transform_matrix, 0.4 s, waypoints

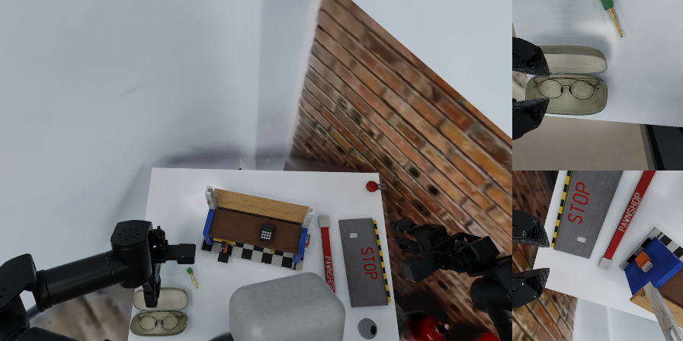R 352 -352 230, 41 30 -86, 79 35 50, 27. L 178 314 104, -51 -1 -86, -86 -4 51, 28. Camera 75 47 1248, 41 -1 -91, 1 -100 2
right matrix: -0.450 0.795 0.407 0.352 0.888 0.348 0.302 -0.352 0.098 0.497 -0.862 0.230; gripper: 0.027
left matrix: 0.044 -0.858 -0.511 0.178 -0.999 -0.044 -0.012 0.314 -0.012 0.511 -0.859 0.104; gripper: 0.028

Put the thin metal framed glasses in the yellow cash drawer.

right matrix: -0.448 0.797 0.406 0.352 0.888 0.347 0.300 -0.353 0.098 0.495 -0.863 0.229
left matrix: 0.035 -0.864 -0.503 0.144 -0.999 -0.036 -0.008 0.312 -0.011 0.503 -0.864 0.035
